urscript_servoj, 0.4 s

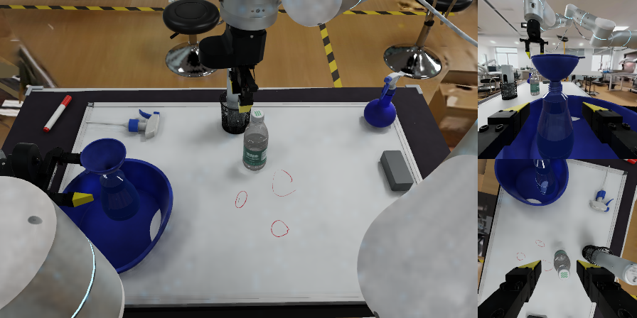R joints -142 58 11 109 -51 32 32, 700 13 253, -1 5 -100, 97 22 0, 57. L joints 79 98 37 92 20 6 37, 588 326 136, 0 -99 -14, -100 0 0, 86. Camera 69 33 813, 64 -2 -76, -2 -100 2
servoj([-2.4702, 1.0046, 0.1853, 1.9048, -0.8843, 0.5577, 0.5525]) # right
rq_move(88) # right
servoj([1.3870, 1.7075, 0.6425, 1.5980, 0.3473, 0.0972, 0.6498]) # left
rq_move(3) # left

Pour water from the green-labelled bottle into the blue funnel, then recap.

servoj([-2.4646, 1.0150, 0.1383, 1.8466, -0.9033, 0.5058, 0.7080]) # right
rq_move(85) # right
rq_move(0) # left
